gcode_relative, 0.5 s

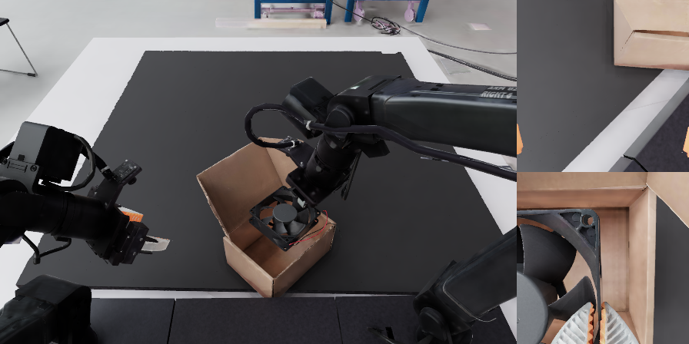R 209 -92 142, 21 19 -96, 67 -74 0, 4. L 128 167 169, 37 -57 -73, -71 -68 17, 82. Camera -215 -9 624, 72 0 -69, -1 -100 -1

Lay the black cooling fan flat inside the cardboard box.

T1 G91 G1 X4.2 Y16.3 Z-55.6 A1.4 B-1.3 C-0.3 S0.0
T2 G91 G1 X0.0 Y0.0 Z0.0 A0.0 B0.0 C0.0 S81.4
